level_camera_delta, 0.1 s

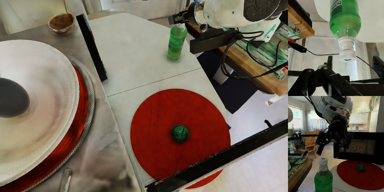R 132 466 525, -23 71 67, -95 -1 -32, 65. Camera 696, 0 90 43, 100 0 0

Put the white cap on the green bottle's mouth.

R514457477499501499516
